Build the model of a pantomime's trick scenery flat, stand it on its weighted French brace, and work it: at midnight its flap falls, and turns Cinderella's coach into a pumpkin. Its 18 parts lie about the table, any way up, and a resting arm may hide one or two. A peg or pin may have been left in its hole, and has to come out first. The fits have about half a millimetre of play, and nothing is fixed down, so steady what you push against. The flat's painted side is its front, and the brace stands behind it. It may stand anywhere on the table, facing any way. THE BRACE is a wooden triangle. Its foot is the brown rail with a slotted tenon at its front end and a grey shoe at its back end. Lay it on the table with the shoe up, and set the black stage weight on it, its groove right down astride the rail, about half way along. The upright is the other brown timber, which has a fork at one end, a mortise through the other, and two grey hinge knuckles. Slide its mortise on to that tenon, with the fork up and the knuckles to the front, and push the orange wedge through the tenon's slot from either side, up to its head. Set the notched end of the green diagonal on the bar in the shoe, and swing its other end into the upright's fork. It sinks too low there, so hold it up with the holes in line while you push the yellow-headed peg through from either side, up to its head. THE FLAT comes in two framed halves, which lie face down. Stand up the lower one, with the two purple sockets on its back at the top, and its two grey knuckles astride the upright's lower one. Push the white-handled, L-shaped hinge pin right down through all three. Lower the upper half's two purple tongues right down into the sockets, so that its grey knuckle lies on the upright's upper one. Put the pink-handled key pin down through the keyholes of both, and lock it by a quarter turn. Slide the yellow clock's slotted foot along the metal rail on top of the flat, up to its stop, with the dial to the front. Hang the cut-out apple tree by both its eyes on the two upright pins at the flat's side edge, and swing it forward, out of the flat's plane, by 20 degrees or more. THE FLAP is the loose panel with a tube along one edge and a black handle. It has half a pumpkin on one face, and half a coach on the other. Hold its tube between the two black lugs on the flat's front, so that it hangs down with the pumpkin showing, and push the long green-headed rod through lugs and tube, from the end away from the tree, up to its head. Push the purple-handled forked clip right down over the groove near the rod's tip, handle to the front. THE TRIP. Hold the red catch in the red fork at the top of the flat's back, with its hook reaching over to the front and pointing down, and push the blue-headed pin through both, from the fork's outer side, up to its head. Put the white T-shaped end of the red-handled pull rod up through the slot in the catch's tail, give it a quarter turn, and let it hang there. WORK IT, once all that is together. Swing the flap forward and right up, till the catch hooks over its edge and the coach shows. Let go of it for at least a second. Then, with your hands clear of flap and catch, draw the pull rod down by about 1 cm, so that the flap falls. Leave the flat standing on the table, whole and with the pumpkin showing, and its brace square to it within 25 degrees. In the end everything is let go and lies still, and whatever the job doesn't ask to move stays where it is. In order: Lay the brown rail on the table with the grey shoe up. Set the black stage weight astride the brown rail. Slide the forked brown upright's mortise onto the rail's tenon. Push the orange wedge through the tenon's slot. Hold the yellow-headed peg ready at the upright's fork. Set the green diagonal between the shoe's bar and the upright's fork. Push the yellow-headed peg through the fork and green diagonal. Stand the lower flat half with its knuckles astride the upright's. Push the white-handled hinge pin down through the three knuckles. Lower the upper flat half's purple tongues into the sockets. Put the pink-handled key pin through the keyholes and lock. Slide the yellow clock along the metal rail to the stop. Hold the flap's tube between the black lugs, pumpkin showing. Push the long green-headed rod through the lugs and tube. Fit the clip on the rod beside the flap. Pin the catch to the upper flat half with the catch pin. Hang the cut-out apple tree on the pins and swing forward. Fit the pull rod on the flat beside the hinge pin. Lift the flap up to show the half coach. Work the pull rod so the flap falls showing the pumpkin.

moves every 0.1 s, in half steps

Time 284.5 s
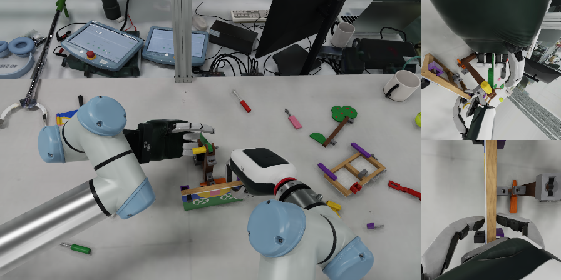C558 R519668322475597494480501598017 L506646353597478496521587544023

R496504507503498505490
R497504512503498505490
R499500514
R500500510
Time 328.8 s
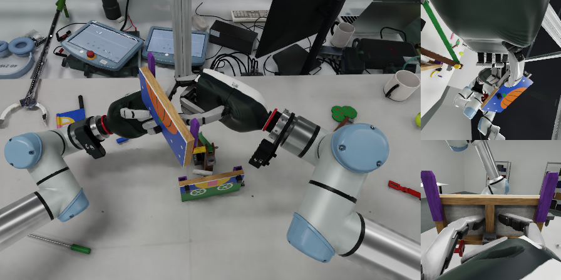C558 R483597330415493447448492585023 L474609340543434439584506554016

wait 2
R513500507
R524502514
R537504525
R545506529
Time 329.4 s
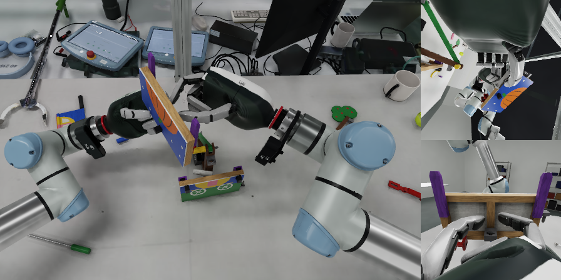C558 R487597333415493447448492585023 L474609340544434439584506554016

R541504528
R532504522
R516504512
R507502506
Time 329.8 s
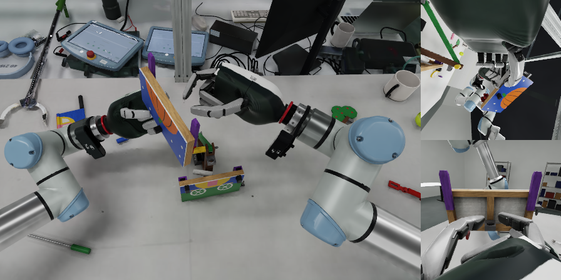C558 R492598336415493447448492585023 L474609340544434439584506554016

hold
hold
R509516512498502498500
R519530525495506495500
R537556545490510491500
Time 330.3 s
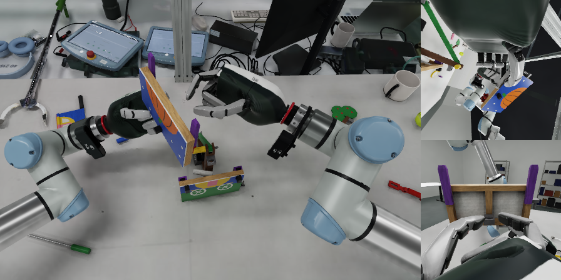C558 R494601338414493449449495586023 L474609340544434439584506554016

R548572558486514491500
R567592575484520488500 L516494510
R578602579482522488500 L533488518500500498490
R590606580482524488500 L566472535501498494490
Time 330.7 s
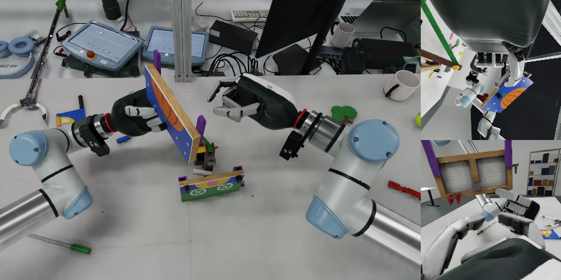C558 R506618351408495460460507591023 L477608342543434439584505554016

R595606577480524487500 L588458547502496490490
R601604572482526488500 L604434565500492482490
R605602571482524488500 L604420575499488477490
R611600564484524488500 L563402584494480464490
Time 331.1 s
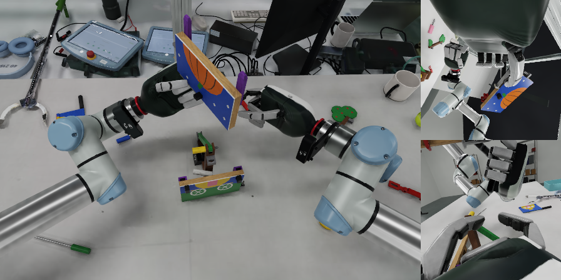C558 R524637364403498475475521595023 L494597355539429441581496559016

R613596563484524488500 L525392588490476455490
R619594556484526488500 L477388581484478443490
R623592553486526489500 L459388573483484439490
R619584544486524489500 L453382555480498434490
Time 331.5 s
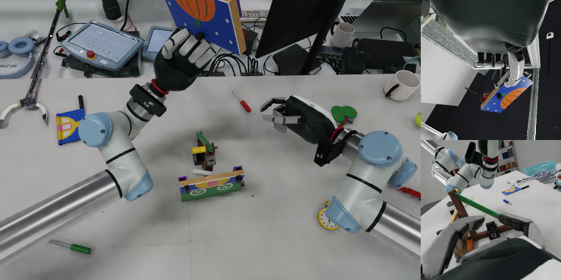C558 R546654374401504490492531595023 L491576369519414453567476570016

R616578539488522489500 L461374546478508434490
R596562530490518491500 L475368537476520433490
R581550523494516492500 L479368536476524433490
R556534515495512495500 L474376543473528428490
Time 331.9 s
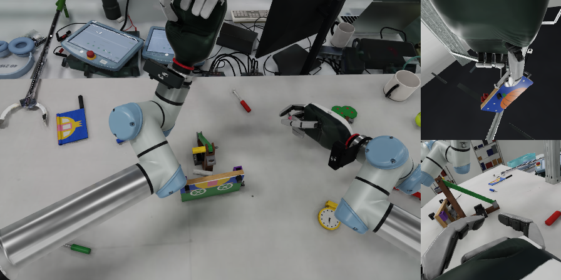C558 R561664378400508500503536593023 L486556377482408465562461568016

R546526513497510495500 L463388553472526426490
R529516509 L447420564466522423490
R521510507 L436446565466516423490
R510504502 L430482554465510420490
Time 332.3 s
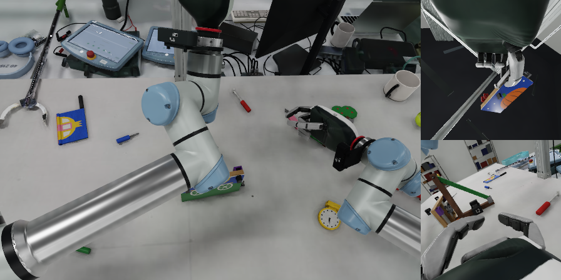C558 R567668380401510504508538592023 L474539389432427490546447571016

R506502501 L431500542467506419490
L441526517470502417490
L450538503472500418490
L468556476476496417490
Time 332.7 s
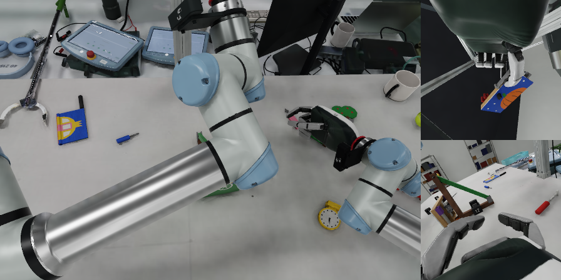C558 R567668380401511504508538592023 L464543393407464500522444580016

L480562461478494415490
L502574437480492416490
L516574420482488416490
L537572400486484419490
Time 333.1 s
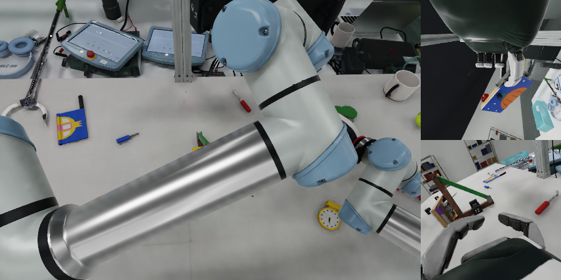C558 R568668380401511504508538592023 L463557381403523495485455588016

L547572394486484425490
L563564385488482434490
L570558383488482438490
L582556383487484448490
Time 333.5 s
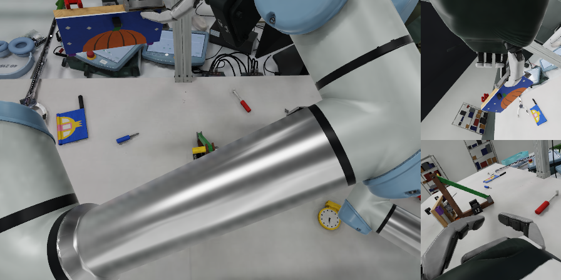C558 R568668380401511504508538592023 L473569361422560481459474587016

L586560384488486454490
L588568391487492466490
L585574396486496472490
L583588406485502484490
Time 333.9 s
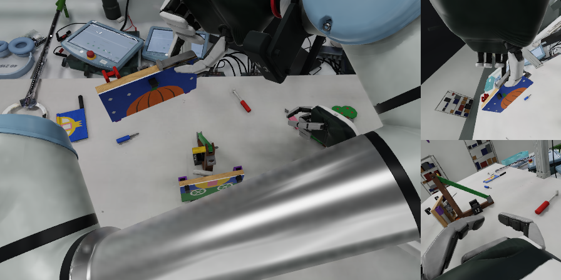C558 R568668380401511504508538592023 L488582342437573472451491587016

L584600410486506491490
L579616422486512497490
L577624431488516499490
L570632454491520502490
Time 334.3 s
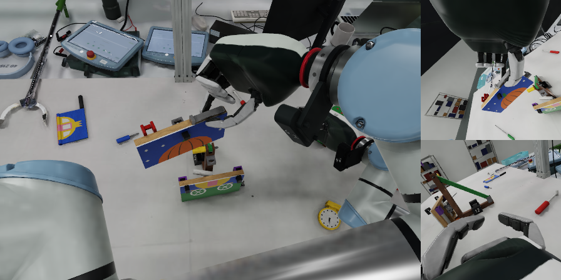C558 R568668380401511504508538592023 L503603328437572471457499590016

L568632472493522503490
L561624495496524501490
L557616509498522502490
L545594518500520500490
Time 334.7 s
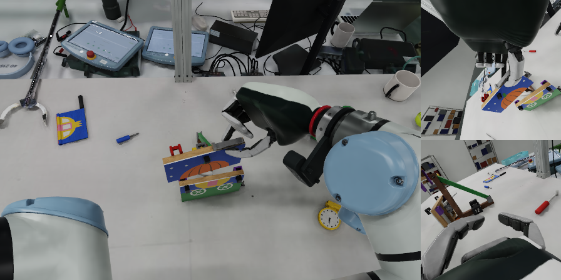C558 R568668380401511504508538592023 L514624327433571478470501596016

L537578519502516500490
L524552514502512498490
L518538510502508498490
L507518504
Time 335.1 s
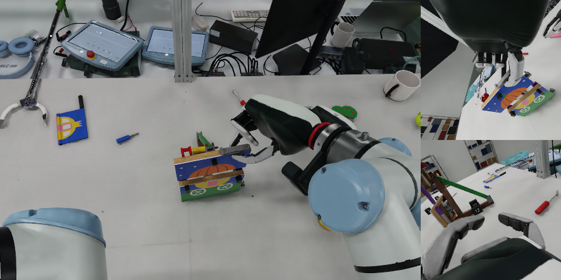C558 R568668380401511504508538592024 L518633330432571484477500597016

L504508501
L500504498
L500504498
L500504498
L500502498
hold
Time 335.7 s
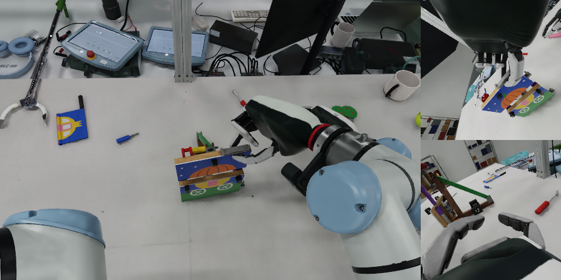C558 R568668380401511504508538592024 L518634330432571484477500597016

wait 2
L504504501498500502490
L506506501496502501490
L506506499
L504500501
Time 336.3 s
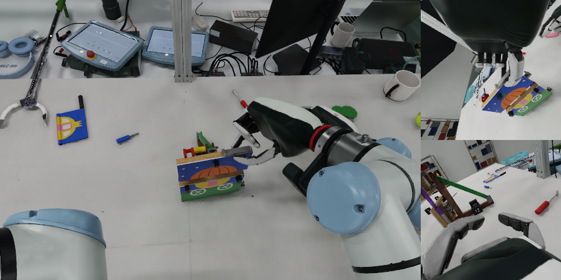C558 R568668380401511504508538592024 L519635330431571484479502598016

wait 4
L499502504
L499502504502500502490
hold
hold
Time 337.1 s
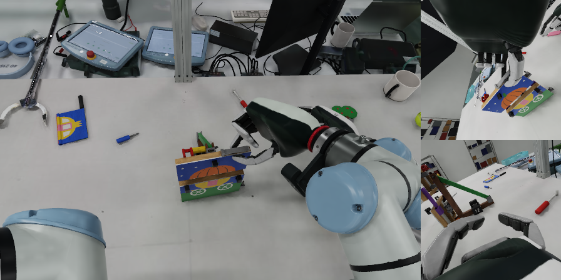C558 R568668380401511504508538592024 L518636331430570484478501598016

L504494499
L504494499
L502496498
hold
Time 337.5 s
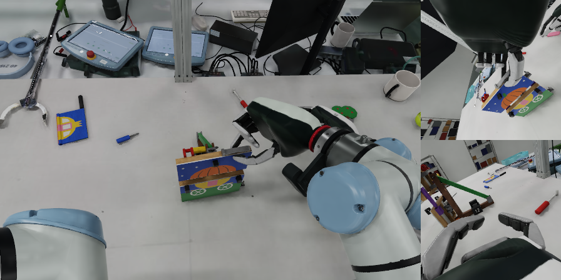C558 R568668380401511504508538592024 L519636331430570484478501598016

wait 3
L502500500
L502498498
L502502498
L500506500
L500510500
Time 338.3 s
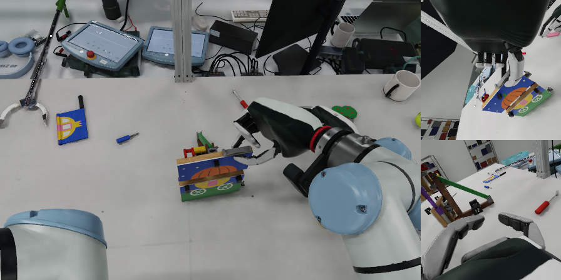C558 R568668380401511504508538592024 L519636330431570484479501598016

L500512500
L498514500
L496516501
L496512499
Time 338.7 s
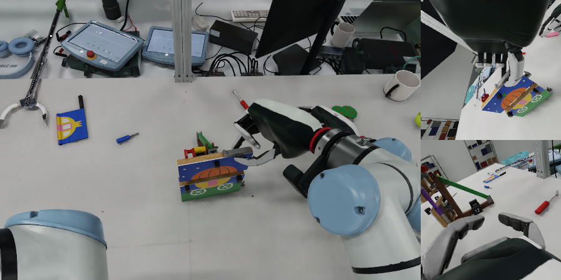C558 R568668380401511504508538592024 L520637331431570484479501598016

L496510499
L498506500
L498506502
L498506502
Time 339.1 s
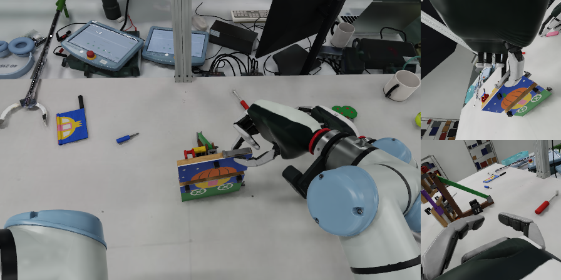C558 R568668380401511504508538592024 L519638330431570484479501598016

L498504500
L498504500
L498504500
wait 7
L500506500
L500512500
L500520500
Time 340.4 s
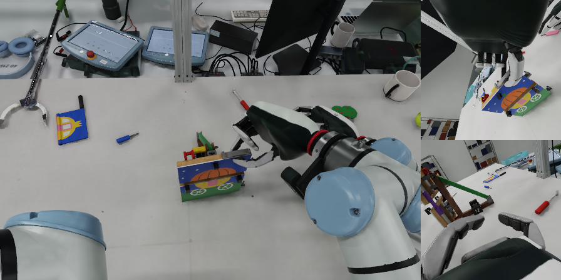C558 R568668380401511504508538592024 L519639331431570484478501598016

L500522500
L500522500
L500520500
L500518500
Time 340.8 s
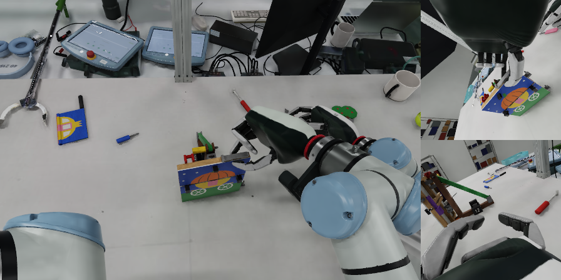C558 R568668380401511504508538592024 L519643330431570484478501598016

L500516500
L502510500
hold
hold
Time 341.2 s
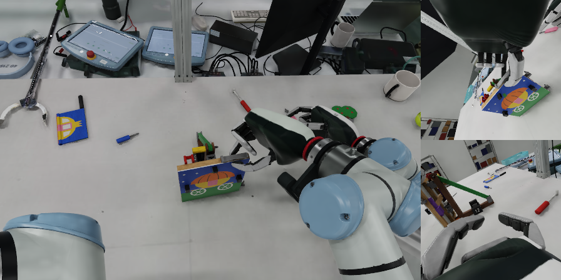C558 R568668380401511504508538592024 L519645331430570484479501598016

hold
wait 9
L502502498498500498514
L502502498498500498506
hold
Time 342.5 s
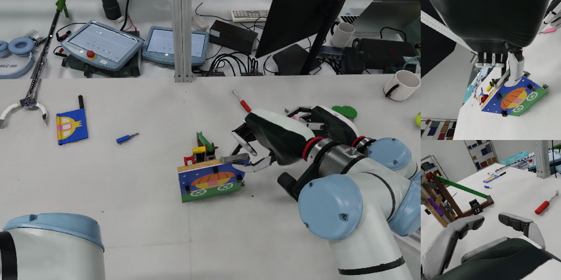C558 R568668380401511504508538592024 L519645330431570484479501598017

hold
hold
hold
L502496498500500500514
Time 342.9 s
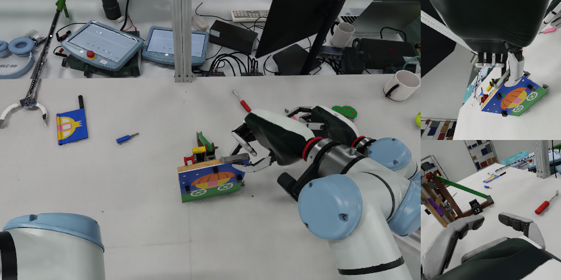C558 R568668380401511504508538592024 L519645330431570484479501598017

L505492497500500500514
L504492499500500500509
L506494499500500500505
L504498499
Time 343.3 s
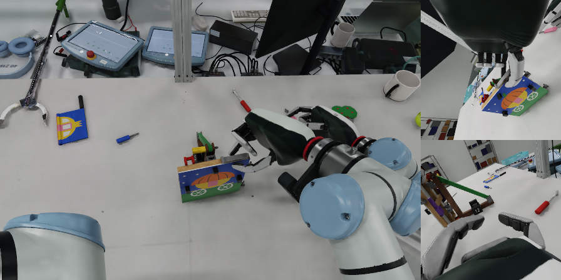C558 R568668380401511504508538592024 L519645330430570484478501598024

L506496499
L506496499
L504496499
hold
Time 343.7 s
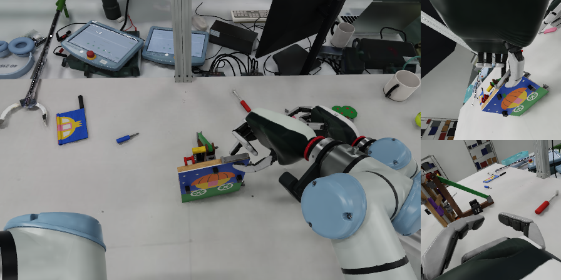C558 R568668380401511504508538592024 L520644330431570484478501598024

hold
hold
hold
R486502499502492498513 L510492502
R471504500503482495513 L520482504
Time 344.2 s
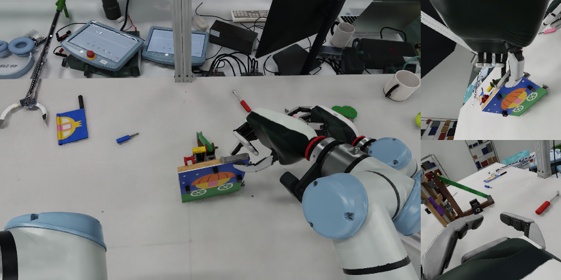C558 R567668380401511502506537593030 L521644330431570484478501598025

R448506494512464491508 L531468507
R434504491517450488500 L535462508
R434502483529436482500 L531466509
R443500479534432479500 L525472508
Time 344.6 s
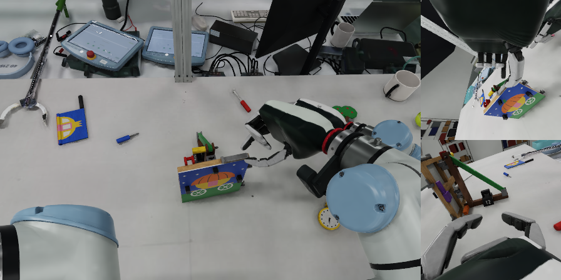C558 R556669378407522472478526594032 L526638331431570484479501598025

R463500473544432479500 L513484507
R477502474546434480500 L507490504
R499506477550436479500 L499496504
R510508482552436479500 L500498502
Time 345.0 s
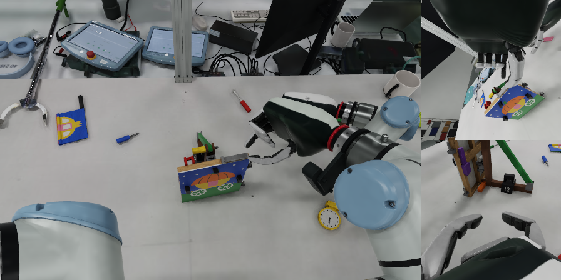C558 R553670373429546447442505581032 L528637332431570484479501598025

R523514487554440479500
R533518491556440480500
R541522501560444481500
R545524508561444483500
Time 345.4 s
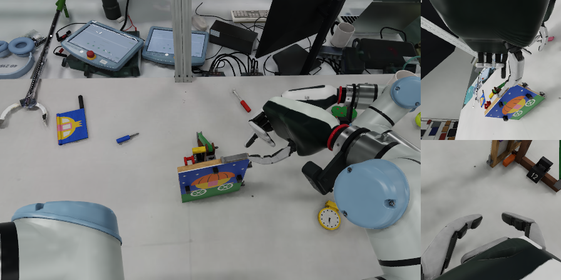C558 R560674372457573447416489553032 L528636332431570484479501598025

R548526521561446483500
R551526528561444483500
R554524541563446486500
R555522547564446488500
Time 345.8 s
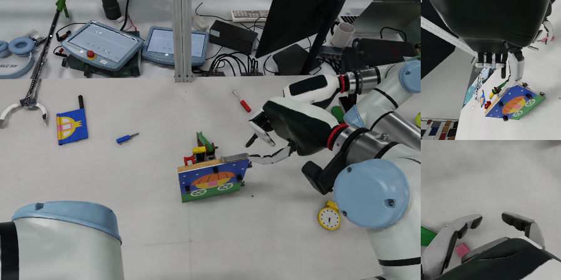C558 R569679377481593470402485515032 L528636332431570484478501598025

R554518560564448488500
R550514567564448488500
R546506568558452491500
R541504565551456491500
